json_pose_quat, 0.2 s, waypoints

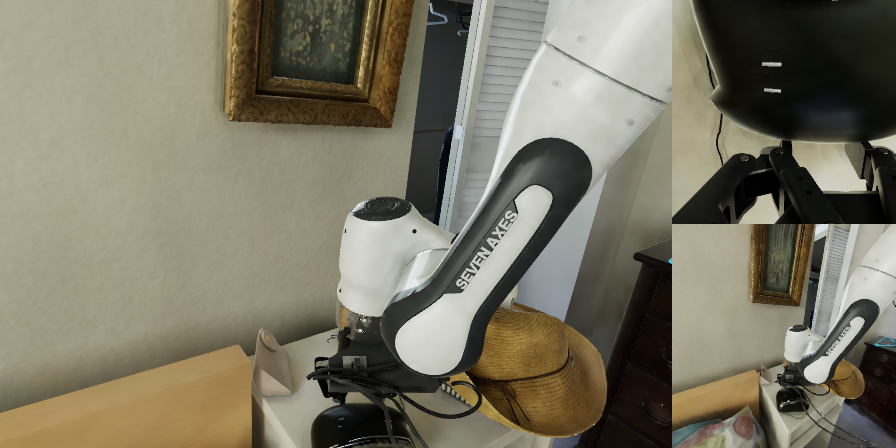R 639 21 16, 7 -13 -99, 85 52 -1, 44. Camera 451 513 503, 42 -84 -34, -88 -47 6
{"arm": {"position": [0.639, 0.021, 0.016], "rotation": [0.064, 0.488, 0.869, -0.041], "gripper": 0.044}}

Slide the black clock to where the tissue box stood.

{"arm": {"position": [0.628, 0.025, 0.023], "rotation": [0.068, 0.486, 0.870, -0.038]}}
